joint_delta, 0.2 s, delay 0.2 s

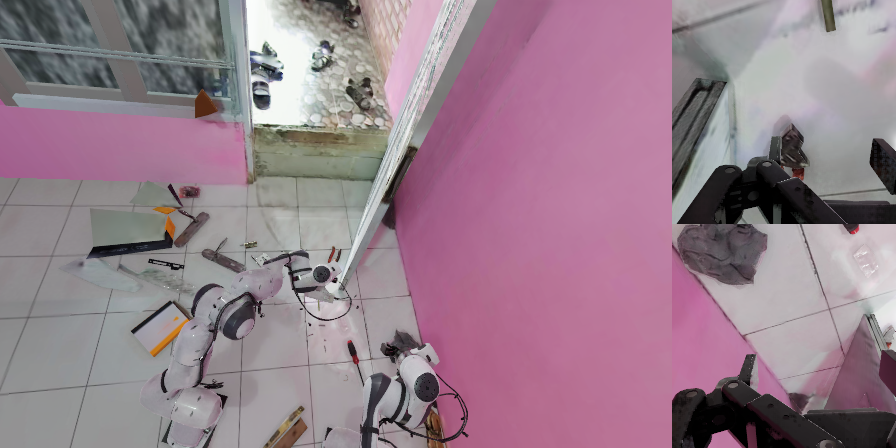R joints -5 -64 -5 -162 -1 127 -11, 349 -358 397, 48 0 -88, -1 100 -1, 87. L joints -3 40 -26 -101 49 152 -67, 662 -22 97, 37 -4 -93, -4 100 -6, 68. Camera 2 2 1565, 56 0 -83, 24 -96 17

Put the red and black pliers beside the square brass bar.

L503569510584542547573499
